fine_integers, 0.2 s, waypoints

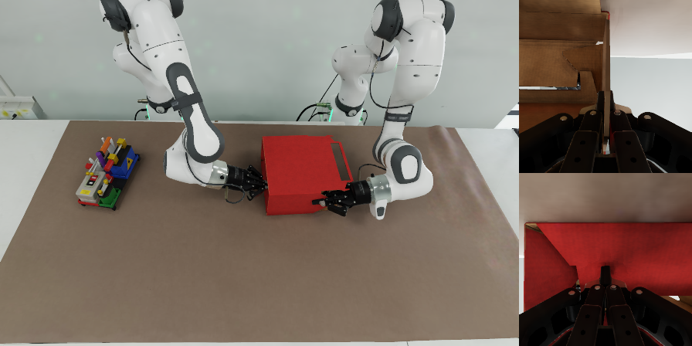R 491 31 56, -4 90 -42, -100 -5 0, 0. L 559 169 78, 8 -97 -21, 100 9 -2, 4. Camera 1059 -56 891, -60 5 -80, 3 100 4
49101,3089,5572,-15675,14936,9975,15,55877,16872,7796,12799,14234,-10609,393

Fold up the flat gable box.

49007,4250,5649,-15409,14882,10056,0,55743,16415,7499,12878,14241,-10703,0
